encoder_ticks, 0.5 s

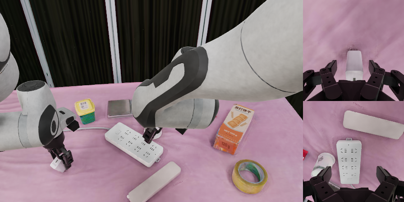R joints 9 -5 20 -149 26 159 89, 435 -6 177, 18 25 -95, -80 60 0, 85. L joints 16 13 -5 -149 3 162 0, 427 327 41, 0 0 -100, -61 -80 0, 63. Camera -94 11 753, 76 0 -65, 0 -100 0
2153,1996,2277,354,2339,3859,3056,85,2233,2192,1989,347,2086,3891,2050,63

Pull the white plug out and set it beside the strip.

2153,1997,2277,355,2339,3860,3056,85,2228,2015,1985,334,2041,3729,2082,85
